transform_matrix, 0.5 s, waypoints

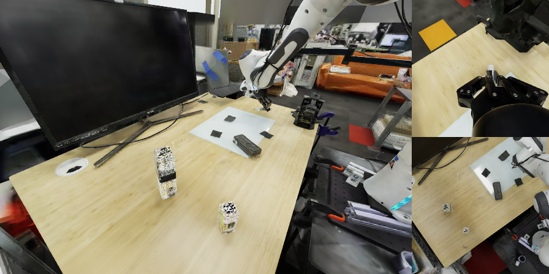R 496 -354 45, -38 -44 -82, -75 67 -1, 17. Camera 316 594 424, 44 -71 -56, -83 -55 5
matrix: -0.546 -0.746 -0.380 0.496 -0.606 0.666 -0.436 -0.354 0.578 -0.008 -0.816 0.045; gripper: 0.017

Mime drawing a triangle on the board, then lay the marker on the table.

matrix: -0.547 -0.743 -0.384 0.509 -0.609 0.669 -0.426 -0.414 0.574 0.001 -0.819 0.016; gripper: 0.000
